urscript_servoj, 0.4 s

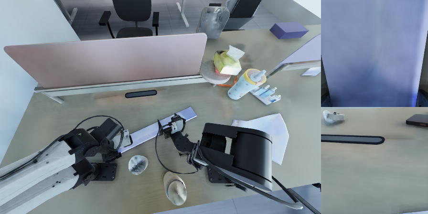R joints 65 122 20 88 40 13, 249 -25 49, 89 40 -20, 40 -92 -7, 98. L joints -36 60 22 -50 1 27, 102 231 13, 2 -4 -100, -89 -45 0, 72. Camera 62 13 578, 44 0 -90, 2 -100 1
servoj([1.1426, 2.1369, 0.3498, 1.5304, 0.7063, 0.2352]) # right
rq_move(1) # right
servoj([-0.6293, 1.0555, 0.3891, -0.8655, 0.0213, 0.4794]) # left
rq_move(67) # left

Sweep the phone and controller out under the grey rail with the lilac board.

rq_move(0) # right
rq_move(93) # left
